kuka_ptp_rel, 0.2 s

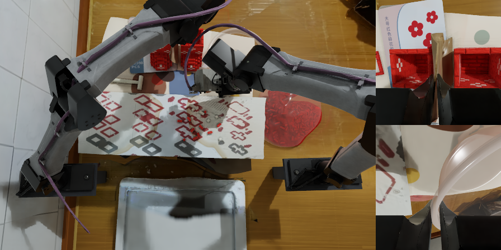R joints 51 110 76 -45 13 -43, 276 -156 55, 29 -1 -96, 96 5 29, 8. L joints -50 143 140 -64 -36 -33, 410 44 119, 65 14 -75, -7 -97 -24, 4. Camera 15 12 724, 19 0 -98, -2 -100 0

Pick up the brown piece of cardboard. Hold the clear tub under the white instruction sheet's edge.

R: PTP_REL {A1 0.65, A2 -1.83, A3 1.73, A4 -3.91, A5 0.04, A6 0.73}
R: GRIP(0.0)
L: PTP_REL {A1 -0.10, A2 -3.88, A3 -3.62, A4 1.96, A5 -0.25, A6 -0.33}
L: GRIP(0.0)
